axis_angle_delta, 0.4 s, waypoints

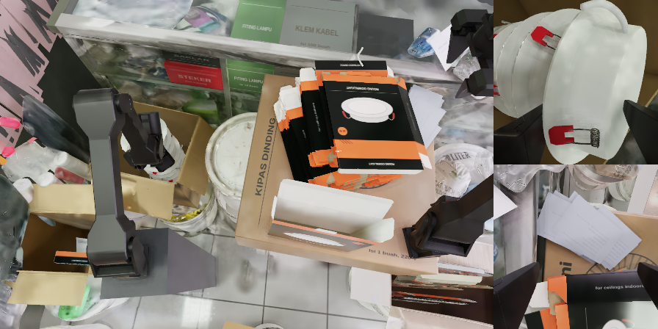R 315 -394 154, -2 0 -100, -99 11 2, 86. L 404 373 -227, 53 36 -77, 63 44 64, 57. Camera -53 57 684, 36 -1 -93, -7 -100 -2

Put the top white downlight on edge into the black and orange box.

right position: 0.0 0.0 0.0; rotation: -0.48 -0.04 0.88 0.3
left position: 0.0 0.1 2.4; rotation: 0.74 -0.50 -0.45 1.8; gripper: 3.3
